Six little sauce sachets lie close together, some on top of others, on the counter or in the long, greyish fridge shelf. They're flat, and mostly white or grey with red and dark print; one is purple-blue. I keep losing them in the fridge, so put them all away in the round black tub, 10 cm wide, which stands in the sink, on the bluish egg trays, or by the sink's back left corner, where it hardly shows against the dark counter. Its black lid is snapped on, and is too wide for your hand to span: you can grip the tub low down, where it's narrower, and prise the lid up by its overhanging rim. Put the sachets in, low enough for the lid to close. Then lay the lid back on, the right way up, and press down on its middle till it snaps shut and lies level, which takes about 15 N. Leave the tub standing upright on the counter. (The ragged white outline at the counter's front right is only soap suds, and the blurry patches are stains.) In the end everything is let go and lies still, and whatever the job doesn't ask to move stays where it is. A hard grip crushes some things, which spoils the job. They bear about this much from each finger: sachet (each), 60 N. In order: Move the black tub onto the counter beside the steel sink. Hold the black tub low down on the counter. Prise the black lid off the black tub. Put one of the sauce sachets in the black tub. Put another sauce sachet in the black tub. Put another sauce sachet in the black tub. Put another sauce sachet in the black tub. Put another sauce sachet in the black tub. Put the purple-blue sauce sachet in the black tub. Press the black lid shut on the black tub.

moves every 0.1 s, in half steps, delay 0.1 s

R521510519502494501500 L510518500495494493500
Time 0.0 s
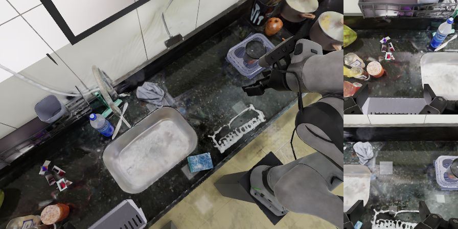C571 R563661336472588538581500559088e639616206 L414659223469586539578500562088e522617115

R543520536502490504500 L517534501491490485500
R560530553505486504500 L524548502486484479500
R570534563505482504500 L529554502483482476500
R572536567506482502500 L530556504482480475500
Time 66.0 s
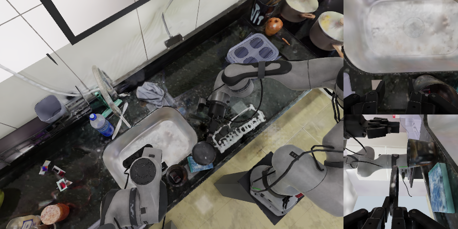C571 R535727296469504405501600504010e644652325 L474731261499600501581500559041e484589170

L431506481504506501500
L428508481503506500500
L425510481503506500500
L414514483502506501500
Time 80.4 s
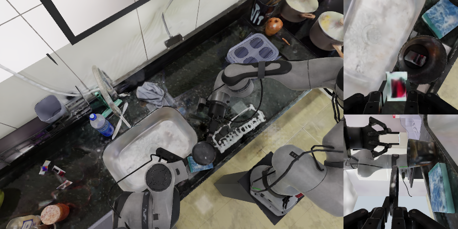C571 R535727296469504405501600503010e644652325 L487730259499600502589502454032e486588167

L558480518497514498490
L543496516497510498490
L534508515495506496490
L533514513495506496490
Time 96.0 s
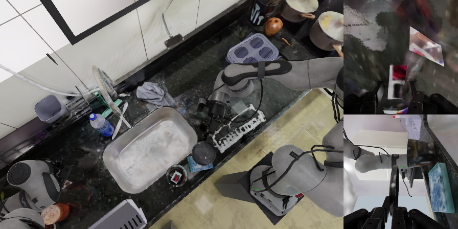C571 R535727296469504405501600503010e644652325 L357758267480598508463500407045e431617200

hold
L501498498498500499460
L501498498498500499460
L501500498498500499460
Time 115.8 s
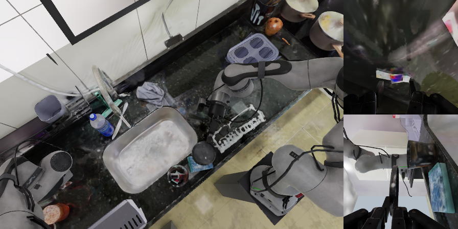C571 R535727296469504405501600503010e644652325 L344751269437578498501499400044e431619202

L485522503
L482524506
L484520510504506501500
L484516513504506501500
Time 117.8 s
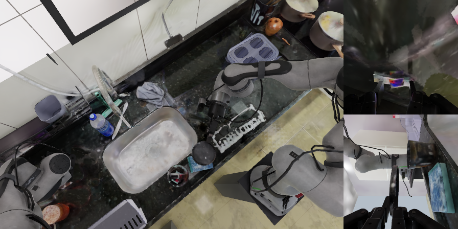C571 R535727296469504405501600503010e644652325 L342755269437578500499500400044e429622203

L501496496
L501496496
L501498496
L502498497
L502496497
L502496497
L502498497
L502498497
L502498497
L502498497
L502500497500500500460
L502500497500500500460
L501500498500500500460
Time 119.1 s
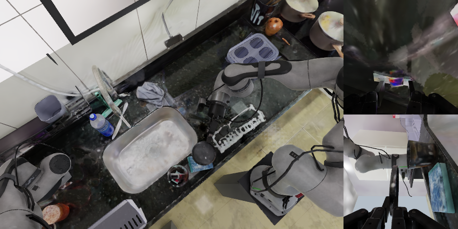C571 R535727296469504405501600503010e644652325 L342754269437578500499500400037e429622203

L501500498500500500467
L500500500500500500476
L500500500500500500477
L500500500500500500478
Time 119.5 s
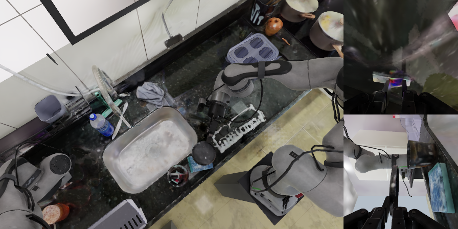C571 R535727296469504405501600503010e644652325 L342755269437578500499500400021e429621203

L500500500500500500478
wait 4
L523476500
L546450501
L572444499
L591446495
L600456490
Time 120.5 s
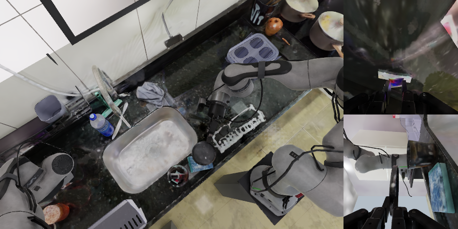C571 R535727296469504405501600503010e644652325 L347750270437578502498501400021e433617202

L602466484
L602470481
L601472483
L571478485
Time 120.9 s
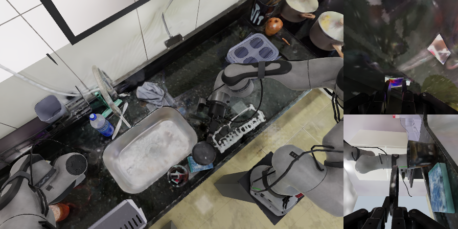C571 R535727296469504405501600503010e644652325 L362745269437578502498501400021e441610200

L571478485497494498490
L575480486498492496490
L587480487499492492490
L567482490499492494490
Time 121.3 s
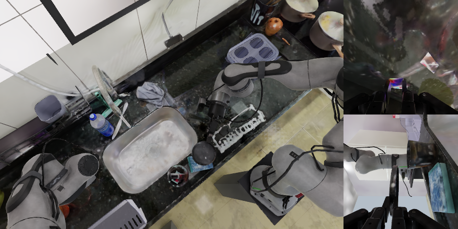C571 R535727296469504405501600503010e644652325 L374743268438579502499501400021e446605198

L572480490499492492490
L577482490500490490490
L589482491500490487490
L567484492497492490490
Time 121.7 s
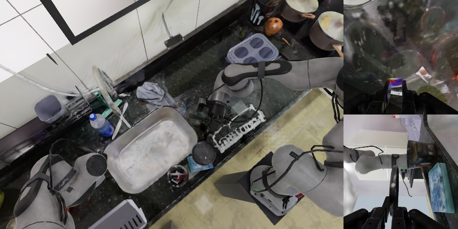C571 R535727296469504405501600503010e644652325 L385741267442582501502503400021e451601195

L570482492497494490490
L575482493497494488490
L586482492498494486490
L566482494496496489490
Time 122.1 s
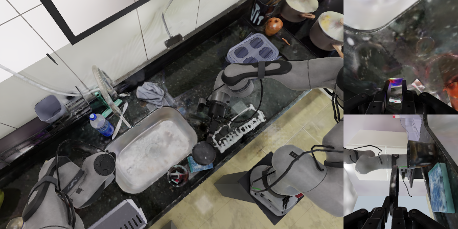C571 R535727296469504405501600503010e644652325 L397740267447585500507504400021e456598193

L569480494496496489490
L575480496497496488490
L586480494498496486490
L567482497497498490490
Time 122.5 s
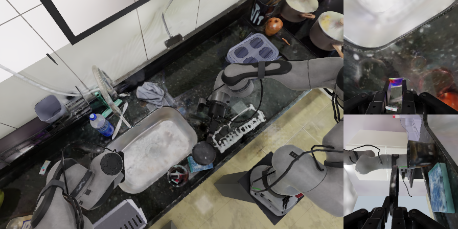C571 R535727296469504405501600503010e644652325 L408739266453588499511504401021e461596190

L569480496497498490490
L575480496497496488490
L587480497498496486490
L565480498497498490490
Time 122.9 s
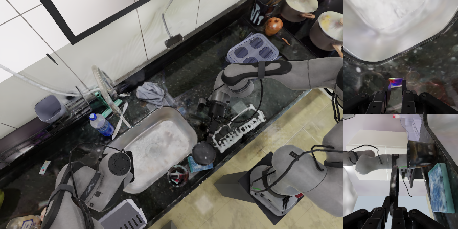C571 R535727296469504405501600503010e644652325 L420738265458591498515505401021e466594188

L568478498497498490490
L575478499497498488490
L588478499498496486490
L567480500499498489490
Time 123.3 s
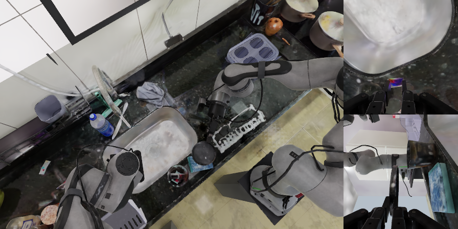C571 R535727296469504405501600503010e644652325 L431737264463593497518505402021e471592185

L570480499499498489490
L575478499500498487490
L587478500498498486490
L567480502499500489490
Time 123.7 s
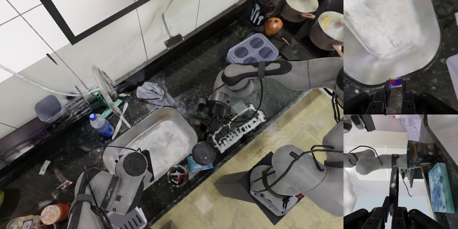C571 R535727296469504405501600503010e644652325 L442735264469595497522504403021e475591182

L570478502499500489490
L578478501500498487490
L591478501500496484490
L570480502499500489490
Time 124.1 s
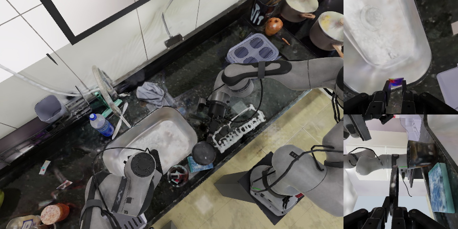C571 R535727296469504405501600503010e644652325 L454734263475597497526504403021e480590179

L573478502500500490490
L579478504500498487490
L593478502501498483490
L573480505500500487490
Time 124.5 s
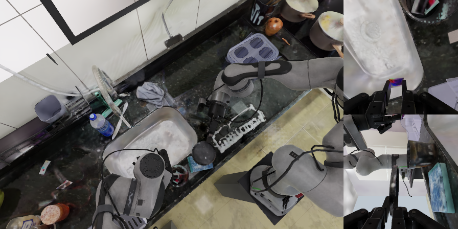C571 R535727296469504405501600503010e644652325 L465733262480598497529503404021e483589176

L574478503500500487490
L582478504501498486490
L594478504502498484490
L576480504500500487490
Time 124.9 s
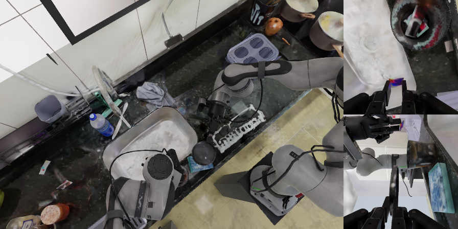C571 R535727296469504405501600503010e644652325 L476731262486599498532503405021e486589173

L579480504500500487490
L579478504501498486490
L583480505501498486490
L579480504501500486490
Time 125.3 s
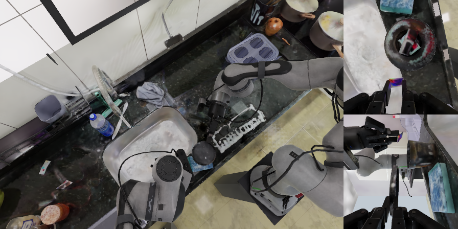C571 R535727296469504405501600503010e644652325 L486730261491600499535502406021e488589170

L557482505500500490490
L547492505499500492490
L542500505501500493490
L541506507499498492490
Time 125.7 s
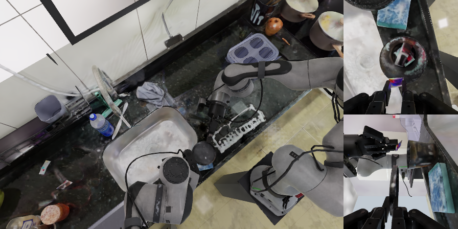C571 R535727296469504405501600503010e644652325 L493729261495600499535501406021e490589169

L542508508500498490490
L541508512502498491490
L542510515502498491490
L542512518502498491490
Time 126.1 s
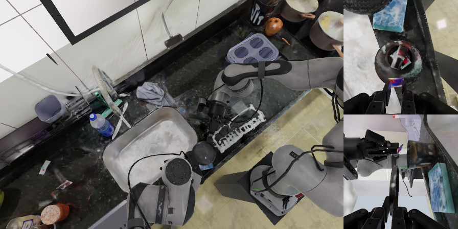C571 R535727296469504405501600503010e644652325 L495730259495600499536500407021e490589169

L543514519503498490490
L541512520503498490490
L535508520502498491490
L531504519502500491490
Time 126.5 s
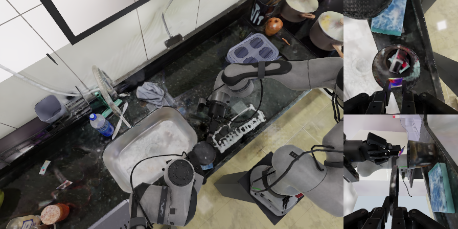C571 R535727296469504405501600503010e644652325 L498732259496600499536501407021e490589170

L528502520502500491490
L528500520502500491490
L528500520502500491490
L523500519501502493490
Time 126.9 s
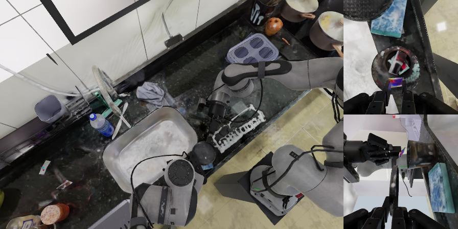C571 R535727296469504405501600503010e644652325 L499732259497600499537501407021e490589170

L518500517
L510500513
L503500510
L499500504
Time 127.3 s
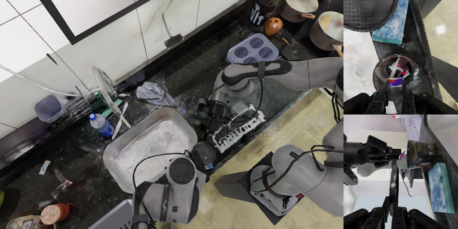C571 R535727296469504405501600503010e644652325 L502732261500600500537500407021e489589172

L494500501
L493498499
L494498498
L497498498
